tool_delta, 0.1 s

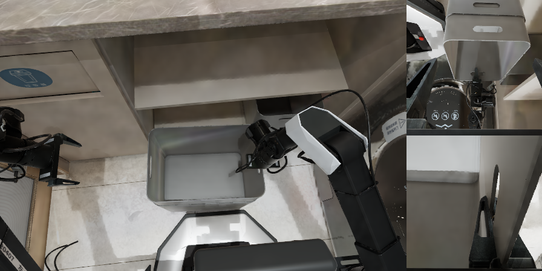R 185 897 238, -7 100 1, 100 7 4, 4. L -339 686 190, 46 89 5, -10 0 100, 100. Camera 1183, 0 93 37, 100 0 0

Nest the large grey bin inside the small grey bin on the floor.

R498502501499499500496 L500500500500500500501
